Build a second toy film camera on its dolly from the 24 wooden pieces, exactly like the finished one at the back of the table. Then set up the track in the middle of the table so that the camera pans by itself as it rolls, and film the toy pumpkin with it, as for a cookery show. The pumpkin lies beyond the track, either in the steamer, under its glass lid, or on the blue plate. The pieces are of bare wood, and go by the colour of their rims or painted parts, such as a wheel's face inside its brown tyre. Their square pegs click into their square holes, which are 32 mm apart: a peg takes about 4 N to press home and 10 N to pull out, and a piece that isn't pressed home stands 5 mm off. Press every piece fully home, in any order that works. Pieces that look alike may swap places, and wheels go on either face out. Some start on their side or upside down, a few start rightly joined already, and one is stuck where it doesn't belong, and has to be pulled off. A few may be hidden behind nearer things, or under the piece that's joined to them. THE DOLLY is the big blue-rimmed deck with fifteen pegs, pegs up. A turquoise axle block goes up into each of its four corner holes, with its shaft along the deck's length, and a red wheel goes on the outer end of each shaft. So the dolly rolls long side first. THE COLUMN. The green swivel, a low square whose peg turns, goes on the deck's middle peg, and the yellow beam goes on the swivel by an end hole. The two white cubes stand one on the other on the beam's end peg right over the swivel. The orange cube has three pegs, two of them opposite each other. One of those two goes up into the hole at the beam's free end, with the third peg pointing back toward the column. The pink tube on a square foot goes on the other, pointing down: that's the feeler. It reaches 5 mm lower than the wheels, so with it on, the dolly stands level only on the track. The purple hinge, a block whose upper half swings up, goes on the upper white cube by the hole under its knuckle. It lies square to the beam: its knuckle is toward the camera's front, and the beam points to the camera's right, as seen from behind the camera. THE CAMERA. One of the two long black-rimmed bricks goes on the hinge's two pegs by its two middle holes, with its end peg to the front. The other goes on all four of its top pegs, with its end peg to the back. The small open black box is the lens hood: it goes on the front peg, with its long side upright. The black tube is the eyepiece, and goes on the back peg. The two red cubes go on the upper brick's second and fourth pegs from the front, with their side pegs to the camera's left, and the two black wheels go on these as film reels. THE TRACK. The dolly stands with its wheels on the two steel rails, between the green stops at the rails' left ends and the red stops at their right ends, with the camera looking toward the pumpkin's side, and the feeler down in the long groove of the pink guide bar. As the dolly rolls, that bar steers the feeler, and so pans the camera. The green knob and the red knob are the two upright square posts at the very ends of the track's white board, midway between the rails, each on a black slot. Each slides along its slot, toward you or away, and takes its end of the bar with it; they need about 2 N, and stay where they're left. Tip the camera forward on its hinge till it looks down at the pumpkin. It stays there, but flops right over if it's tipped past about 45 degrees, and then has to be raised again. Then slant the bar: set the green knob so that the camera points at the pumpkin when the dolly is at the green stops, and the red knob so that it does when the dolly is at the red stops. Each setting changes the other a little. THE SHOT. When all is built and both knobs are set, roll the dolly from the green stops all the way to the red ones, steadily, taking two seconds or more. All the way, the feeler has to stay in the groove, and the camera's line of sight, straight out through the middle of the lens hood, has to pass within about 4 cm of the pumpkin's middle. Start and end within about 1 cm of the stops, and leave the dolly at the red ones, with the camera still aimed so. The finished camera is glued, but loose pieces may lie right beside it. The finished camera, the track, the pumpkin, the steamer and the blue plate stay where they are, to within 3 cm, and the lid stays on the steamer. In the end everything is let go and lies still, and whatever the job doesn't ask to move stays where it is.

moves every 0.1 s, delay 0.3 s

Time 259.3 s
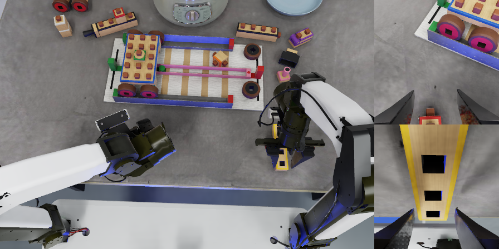C570 R558690292497587451600501496042 L459672316475573564592497539043

R500486509501500501500 L500494536500503500500
R500486510 L500494536
R499488514503499501500 L500495536500503499500
R498489519505497502500 L500496538
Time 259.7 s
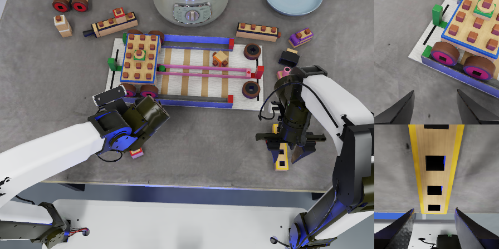C570 R558686295497587451600501496042 L457669328475572564592498539043

R498490520505497502500 L500496536501503499500
R497494525507495503500 L500495537501503499500
R496497530510493503500 L500495539
R496499532511493503500 L500495537
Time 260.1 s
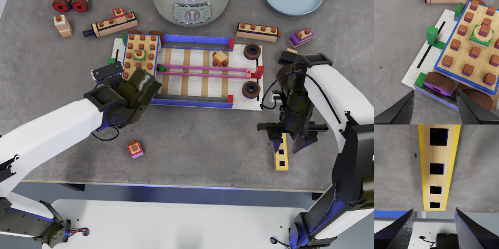C570 R558682301497589455600502498042 L454668342474572564592499538043

R495500535513493504500 L500496536502502499500
R494501538514492505500 L500496539502502499500
R494501537513492505500 L500496537502503499500
R494501537513492505527 L498496538501503499500
